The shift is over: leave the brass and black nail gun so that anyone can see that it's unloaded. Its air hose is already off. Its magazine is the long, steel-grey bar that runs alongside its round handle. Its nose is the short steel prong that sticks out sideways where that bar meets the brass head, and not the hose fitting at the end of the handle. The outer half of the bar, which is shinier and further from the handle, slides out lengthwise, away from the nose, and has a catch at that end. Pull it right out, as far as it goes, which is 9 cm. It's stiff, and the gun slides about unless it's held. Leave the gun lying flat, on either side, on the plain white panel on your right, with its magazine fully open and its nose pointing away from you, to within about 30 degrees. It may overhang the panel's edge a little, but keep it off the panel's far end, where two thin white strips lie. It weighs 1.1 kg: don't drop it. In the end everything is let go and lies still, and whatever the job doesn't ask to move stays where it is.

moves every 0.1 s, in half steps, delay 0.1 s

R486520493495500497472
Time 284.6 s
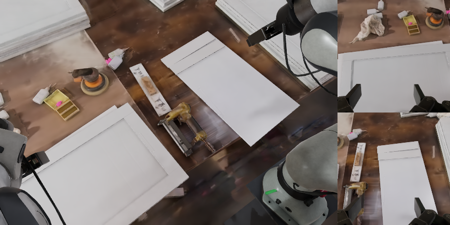C560 R563642392474588541585500553088e630597256 L417647293474589538583501555087e516598179

R473540487492500494472
R457562478487500491473
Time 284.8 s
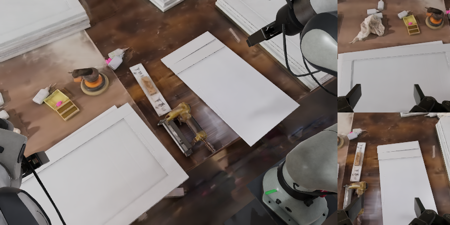C560 R563645391476589539585499553067e630597256 L417647293474589538583501555087e516598179

R442574475481500489488
R435576475481500489500
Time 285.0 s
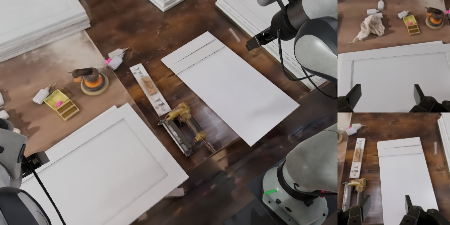C560 R561649389478590537585498553061e629595257 L417647293474589538583501555087e516598179

R429578476478500490500
R428578478478500490500
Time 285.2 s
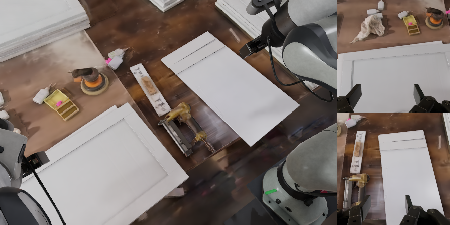C560 R557655387481593532584498554061e628592260 L417647293474589538583501555087e516598179

R430576479478502490500
R430576479476502489500
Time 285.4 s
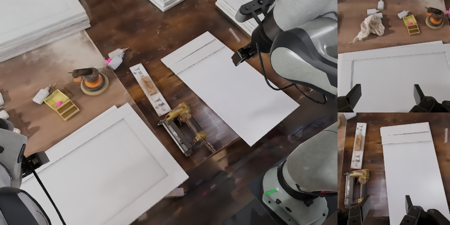C560 R553661385484595528584498554061e626588264 L417647293474589538583501555087e516598179

R429576481475502490500
R429572481475502490500
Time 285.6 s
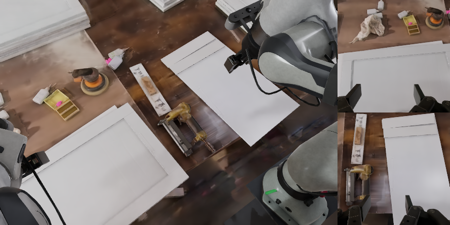C560 R550667383488597522584498554061e624584269 L417647293474589538583501555087e516598179

R426572481475502490500
R423572482476502489500
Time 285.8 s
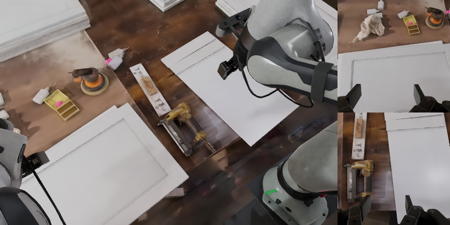C560 R546672381491598517584498554061e621580274 L417647293474589538583501555087e516598179

R423572482476502489500
R421574481475502488500
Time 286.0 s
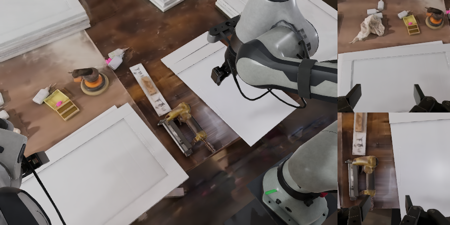C560 R542678379495599512584498555061e617577280 L417647293474589538583501555087e516598179

R421576481475502488500
R423576482475502488500
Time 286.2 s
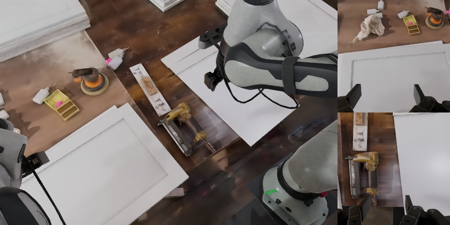C560 R538683377498600506584498555061e612573287 L417647293474589538583501555087e516598179

R426580481476502489500
R427584483475502490500
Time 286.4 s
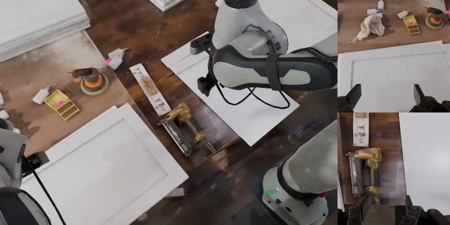C560 R535689375502600501583498555061e607571294 L417647293474589538583501555087e516598179

R432584483475502490500
R440586486478504490500
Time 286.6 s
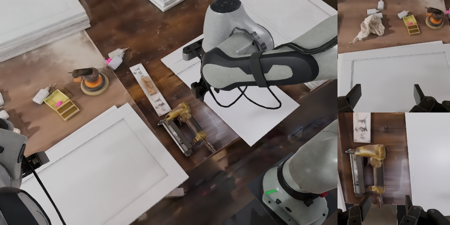C560 R531695374505600496583498556061e601570301 L417647293474589538583501555087e516598179

R447582489480504491500
R452576492483504493500
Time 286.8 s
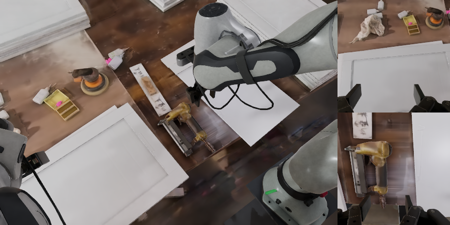C560 R528702372509599490583498556061e594569310 L417647293474589538583501555087e516598179

R458564494486504496500
R465546495489504498500
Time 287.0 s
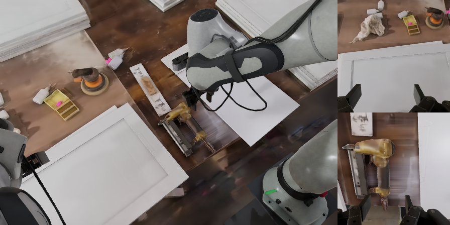C560 R527706372511599487583499556061e591570314 L417647293474589538583501555087e516598179

R469536496494504498500
R473528497
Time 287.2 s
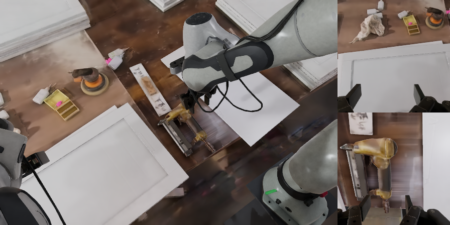C560 R526709372512598484583499556061e589570317 L417647293474589538583501555087e516598179

R478526497
R479524498497502501500
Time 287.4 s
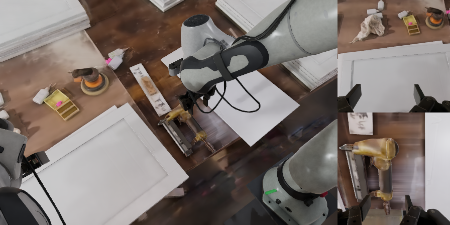C560 R525711372512598484583499555061e587570319 L417647293474589538583501555087e516598179

R481524499
R481524499
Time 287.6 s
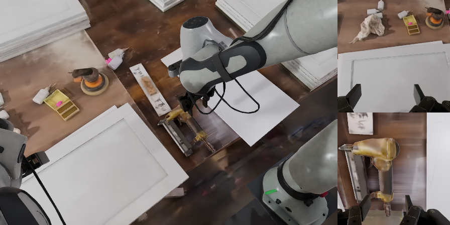C560 R525713371512598483583499555061e586571320 L417647293474589538583501555087e516598179

R481524499
R483520500
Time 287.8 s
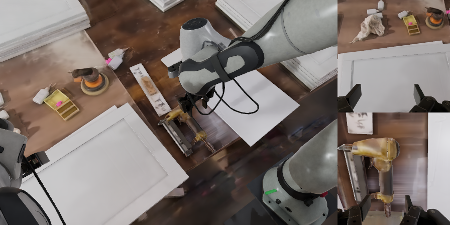C560 R525714371512598483583499555061e586571321 L417647293474589538583501555087e516598179

R483514500
R483508500
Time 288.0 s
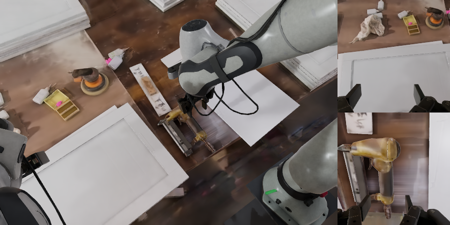C560 R525715371512598483583500555061e585571322 L417647293474589538583501555087e516598179

R483504500
R484502502
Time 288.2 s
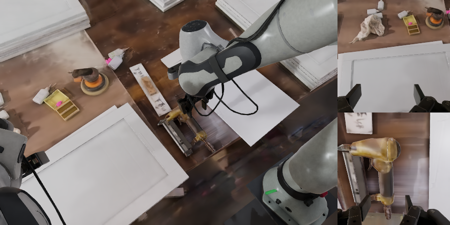C560 R525715371512598483583500555061e585571323 L417647293474589538583501555087e516598179

R486502500
R490504501
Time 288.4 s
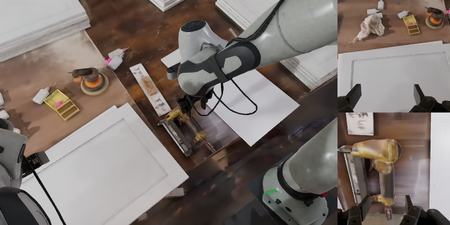C560 R524715371512598483583500555061e584571323 L417647293474589538583501555087e516598179

R494504498
hold
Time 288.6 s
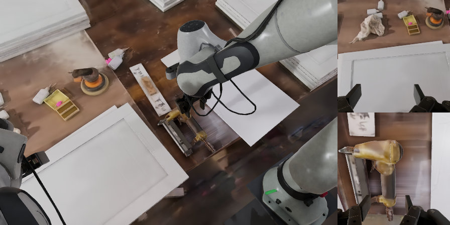C560 R523716371512598483583500555061e584572323 L417647293474589538583501555087e516598179

hold
hold
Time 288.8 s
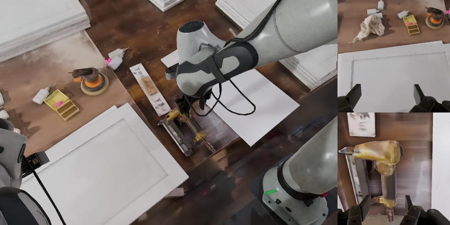C560 R523716371512598483584500555061e584572324 L417647293474589538583501555087e516598179

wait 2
R499516497
R498534496
R496562495
